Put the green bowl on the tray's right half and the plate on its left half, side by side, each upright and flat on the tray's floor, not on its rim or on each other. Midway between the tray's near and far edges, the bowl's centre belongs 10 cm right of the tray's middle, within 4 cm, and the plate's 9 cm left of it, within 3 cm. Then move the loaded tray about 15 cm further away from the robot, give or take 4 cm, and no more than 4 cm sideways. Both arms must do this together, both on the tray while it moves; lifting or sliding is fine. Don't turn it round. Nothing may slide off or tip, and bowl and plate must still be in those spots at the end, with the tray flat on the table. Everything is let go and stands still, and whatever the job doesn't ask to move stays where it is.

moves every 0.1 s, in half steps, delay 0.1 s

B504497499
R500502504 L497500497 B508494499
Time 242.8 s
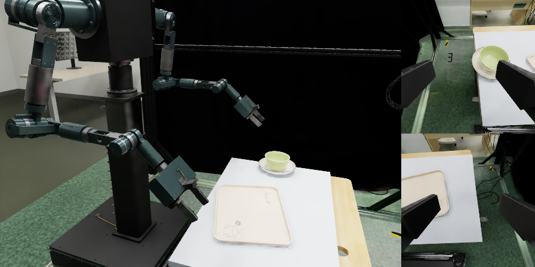C520 R500627434566570474462501408080e370577481 L581620624569568474463502407080e455577680 E500560

R500502504 L495500498 B512492499
B515490500
B516489500
B516489500
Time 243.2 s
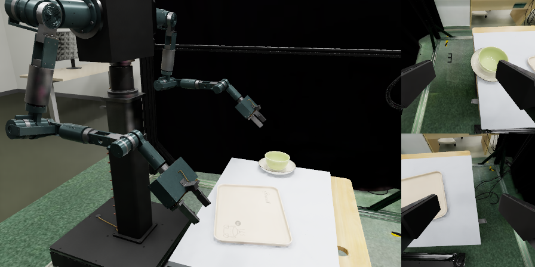C520 R502627431566570474462501408080e372577479 L584620620569568474463502407080e457577678 E500560

B516489500
B516489500
B516489500
B516489500
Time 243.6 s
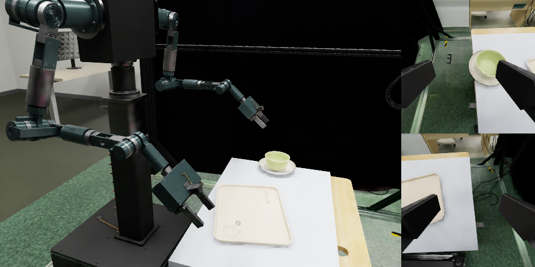C520 R505627427566570474462501408080e375577474 L586620616569567474463502407080e459577674 E500560

B516489500
B516488500
B516488500
B516488500
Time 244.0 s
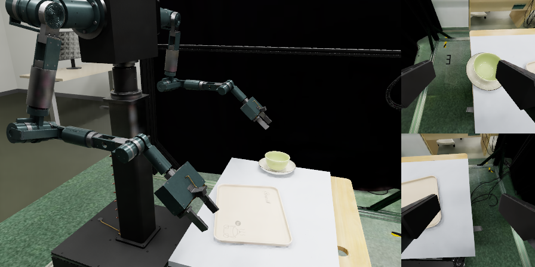C520 R507627423566570474462501408080e378577470 L589620612569567474463501407080e462577670 E500560

B516489500
B516489500
B515489500
B515489500
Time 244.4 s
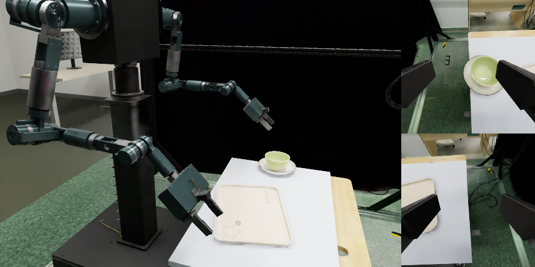C520 R510627419566570474462501408080e380577466 L592620608569567474463501407080e465577666 E500560

B515489500
B516489500
B516489500
B516489500
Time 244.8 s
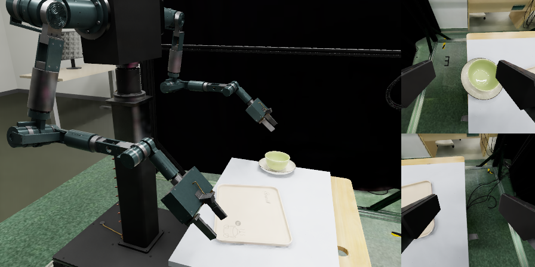C520 R513627415566570474462501408080e383577462 L595620604569567474463501407080e467577662 E500560

B516489500
B516489500
B516488500
B516488500
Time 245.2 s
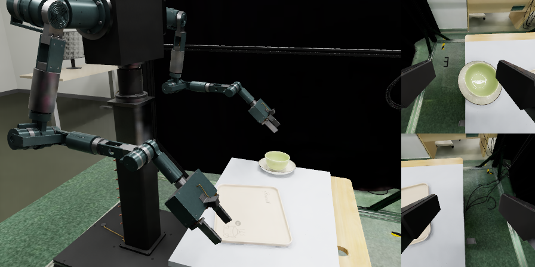C520 R516627411566570474462501408080e386577458 L597620600569567474463501407080e470577657 E500560

B516488500
B516489499
B516489499
B516489500
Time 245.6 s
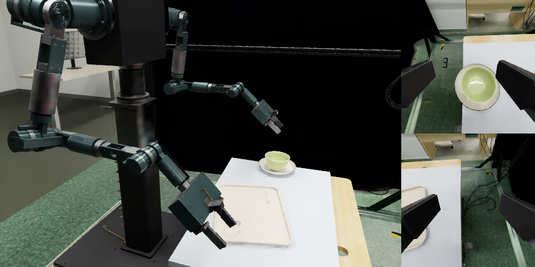C520 R518627407566570474462501408080e389577454 L600620596569567474463501407080e473577653 E500560

B516489500
B516489500
B516489500
B516489500
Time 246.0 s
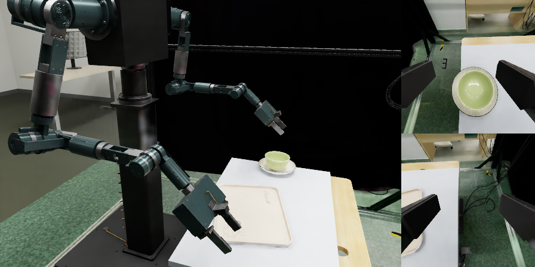C520 R521627403566570474462501408080e391577450 L603620592569567474463501407080e476577649 E500560

B516489500
B516489500
B515489500
B515488500
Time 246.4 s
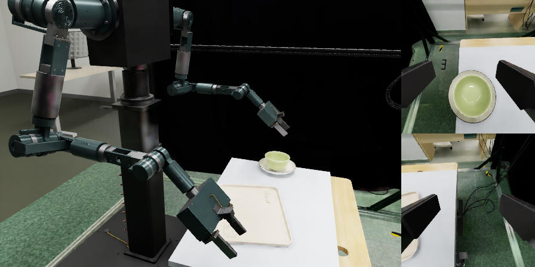C520 R524627399566570474462501408080e394577446 L606620588569567474463501407080e479577645 E500560

B515488500
B516488500
B516489500
B516489500
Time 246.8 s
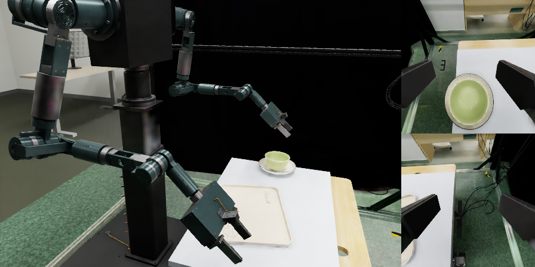C520 R526627394566570474462501408080e397577442 L608620583569567474463501407080e481577641 E500560

B516489500
B516489500
B512492500
B508494500
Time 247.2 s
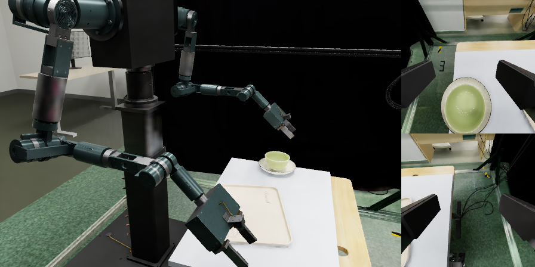C520 R529627390566570474462501408080e399577438 L611620579569567474463501407080e484577638 E500560

B504497500
hold
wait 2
L495516515497492503500e492500497
L479556554489472515500e471502488
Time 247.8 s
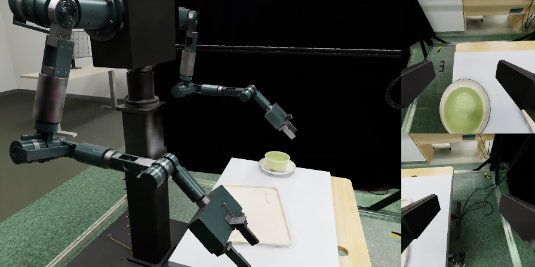C520 R530627390566570474462501408080e400577437 L611620579569567474465499406080e482577635 E500560

L454596592483452527500e450502477
L433614612482440531500e439500473
L424606600485446528500e444498475
L444570564492466518500e463498483
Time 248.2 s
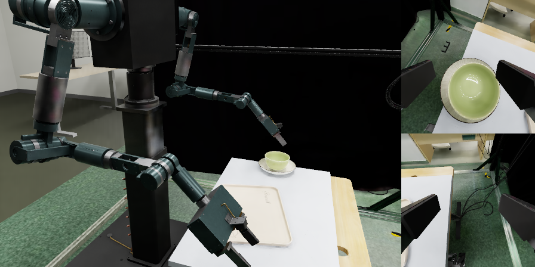C520 R530627390566570474462501408080e400577437 L599642600561579491506484402080e474577632 E500560

L476528525497486508500e486498493
L495504504
hold
hold
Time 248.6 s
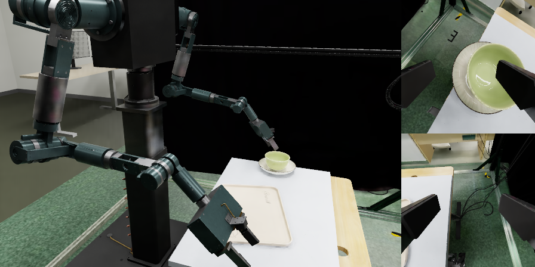C520 R530627390566570474462501408080e400577437 L595647605558581494513483402080e470577630 E500560

hold
L502510499500500500465
L503522497500500500465
L503524497500500500471
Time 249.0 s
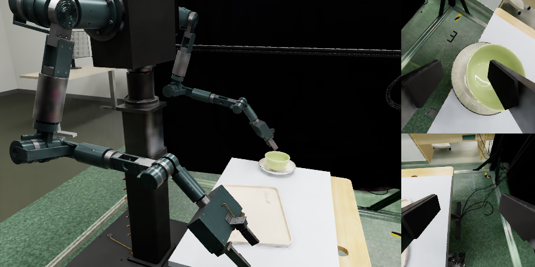C520 R530627390566570474462501408080e400577437 L595649604558581493513483402048e471577631 E500560

L501524497500500500482e512500514
L500524496500500500494e512500519
L501524497
L501518497
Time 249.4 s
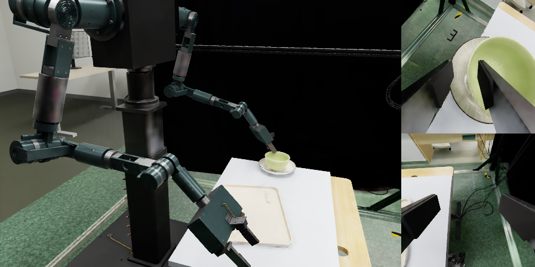C520 R530627390566570474462501408080e400577437 L595654603558581494513483402030e472577632 E500560

L501514497
L499508498500500500470
L500502500500500500470e504500509
L500500500500500500492e505500511
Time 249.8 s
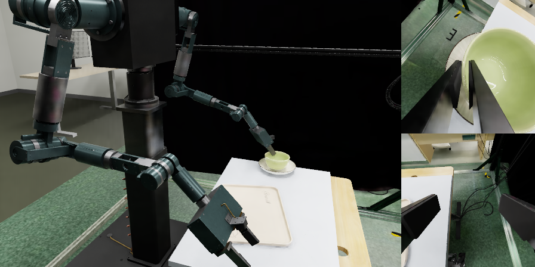C520 R530627390566570474462501408080e400577437 L596656603558581493513483402006e473577632 E500560

L500500500500500500494
L500500500500500500494
L500500500500500500494
L499472498
L498444496
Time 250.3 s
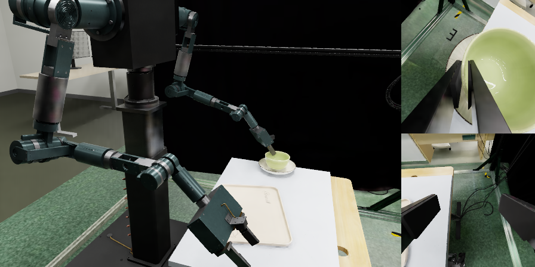C520 R530627390566570474462501408080e400577437 L595654603558581494513483402006e473577632 E500560

L494430481
L487424469
L491456478
L498490494e505500511
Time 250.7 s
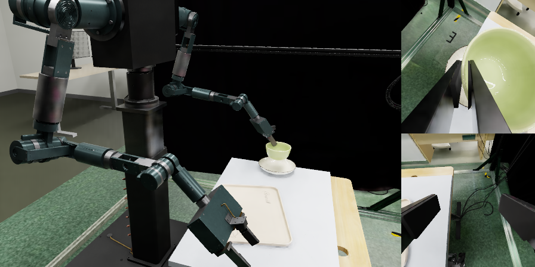C520 R530627390566570474462501408080e400577437 L595640598559581493512482402006e471577632 E500560

Le506500515
hold
hold
hold
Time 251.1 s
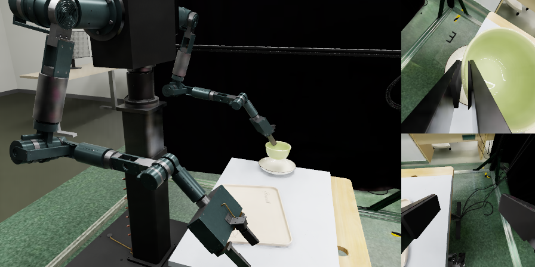C520 R530627390566570474462501408080e400577437 L594640599558581494513483402006e472577632 E500560

hold
L499506481498502501494e507502495
L493520425497510503494e517504482
L481536354493520505494e531506466
L470540294490528506494e545504451
L449538253490536506494e555502439
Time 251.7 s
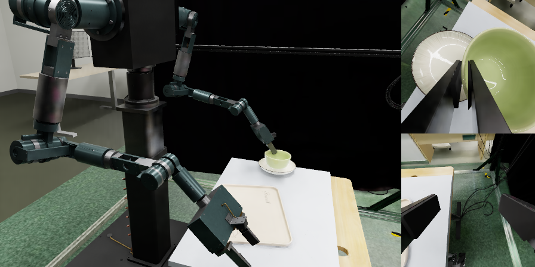C520 R530627390566570474462501408080e400577437 L589648571553583483500479402006e477577626 E500560

L431524235490544502494e558498431
L412514236494548500494e560492426
L402506259497548497494e562486425
L401496290499546492494e557482427
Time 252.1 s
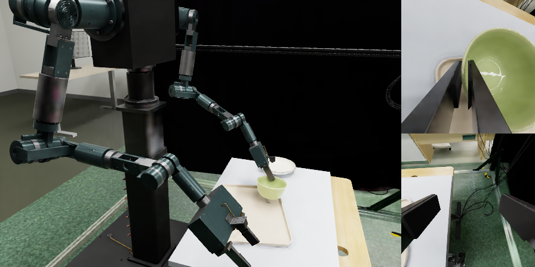C520 R530627390566570474462501408080e400577437 L571652515543581461467474409006e489576612 E500560

L404496329502542488494e551478434
L423498374504536488494e542478444
L443498413504528490494e529482456
L470498452504516494494e517488474
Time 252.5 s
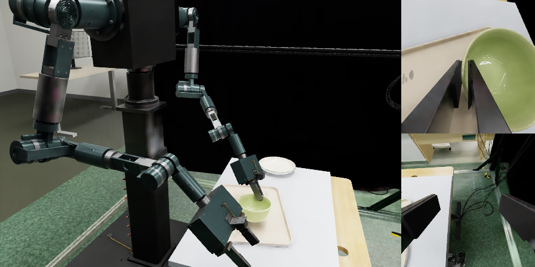C520 R530627390566570474462501408080e400577437 L554652486538579452442479421006e498572600 E500560

L492500486e507496491
hold
hold
hold
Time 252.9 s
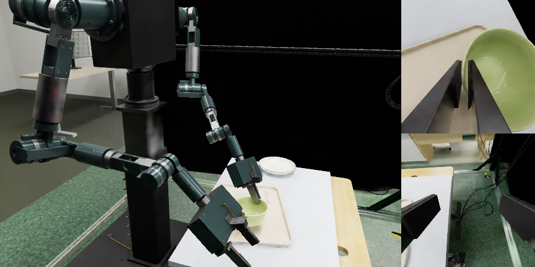C520 R530627390566570474462501408080e400577437 L553652484537579452440481422006e500571597 E500560

hold
L504508494501500502494
L509518490500500504494
L510520492
L506522493502500504494e529486486
L503518497e529488491
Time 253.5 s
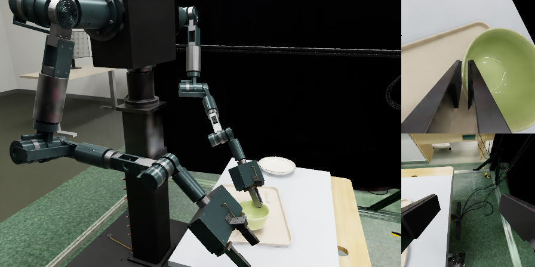C520 R530627390566570474462501408080e400577437 L554656482535580452441479422006e502569594 E500560

L506510498
L500506500500500500520
L500502500500500500520
L500500500500500500507
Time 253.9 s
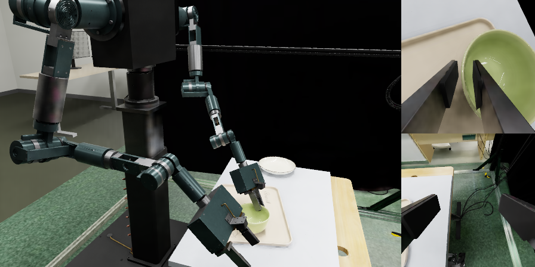C520 R530627390566570474462501408080e400577437 L555657481534580451441478422025e505568593 E500560

hold
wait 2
L502476504
L505450507
L503422503
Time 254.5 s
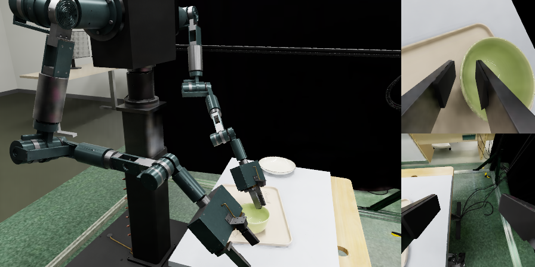C520 R530627390566570474462501408080e400577437 L557651481535580451441478422025e505568595 E500560

L503406503
L502406499
L499414498
L499452498
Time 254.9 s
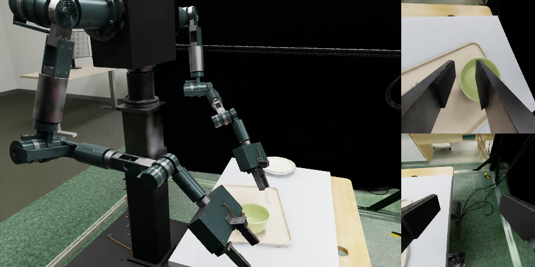C520 R530627390566570474462501408080e400577437 L557632482535580451441478422025e507569600 E500560

L501488497
hold
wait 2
L501506508497494503500e491504506
L504520531489478515500e473516524
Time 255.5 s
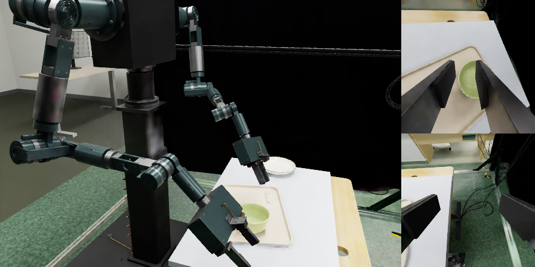C520 R530627390566570474462501408080e400577437 L557630482535580450442477422025e505571602 E500560

L508538562478458531500e450526546
L519556600469440541500e426534567
L530568643466426544500e404532582
L539578691466416544500e387524594
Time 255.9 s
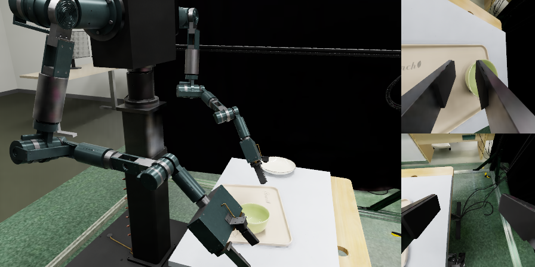C520 R530627390566570474462501408080e400577437 L561641502535578448489448415025e491575614 E500560

L542578734468408539500e379510599
L539568769473408528500e375496601
L526550784480416519500e379482595
L510532777485426511500e390470584
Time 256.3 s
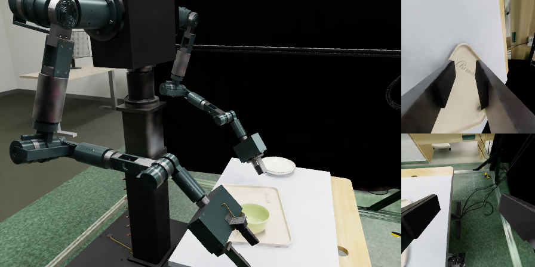C520 R530627390566570474462501408080e400577437 L571654557550576460553436445025e467576634 E500560

L501510746491438504500e409466572
L498494689494456500500e433470553
L496494612497476499500e460480529
L498498542500492500500e485492511
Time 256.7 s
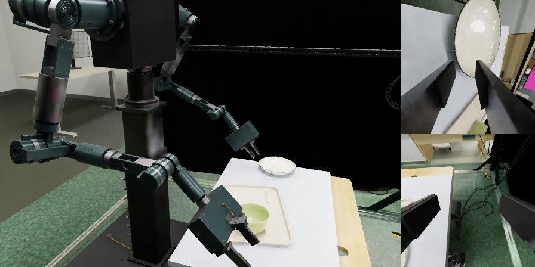C520 R530627390566570474462501408080e400577437 L571654598562575475568433470025e452571646 E500560

L497500508
hold
hold
hold
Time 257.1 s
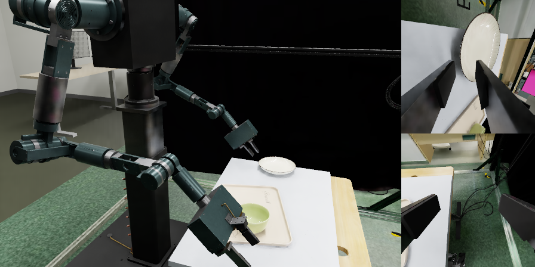C520 R530627390566570474462501408080e400577437 L571653598562575475569433471025e451570646 E500560

hold
L506510498
L509520496
L506524498500500500493
L509522496500500500493
L509522496
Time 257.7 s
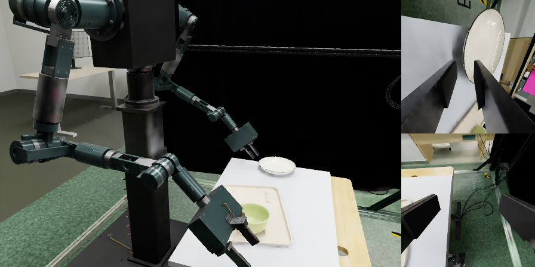C520 R530627390566570474462501408080e400577437 L572658598561575474569434471019e453571645 E500560

L511520495
L511522495
L513520495
L515518494
